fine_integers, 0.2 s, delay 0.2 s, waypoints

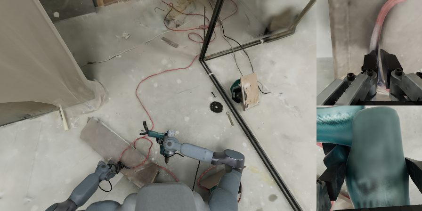R 436 -45 151, 28 9 -96, -17 -97 -14, 75. L 294 279 56, 25 -28 -93, 80 -47 36, 8. Camera 78 17 1524, 45 -1 -90, -3 -100 0
43590,-4517,15123,-29821,2904,-4059,7549,29365,27916,5602,24108,13448,1130,778

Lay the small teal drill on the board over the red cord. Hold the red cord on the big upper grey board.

43537,-4129,15292,-29800,2833,-4159,3408,29212,27888,5457,24135,13420,1095,0
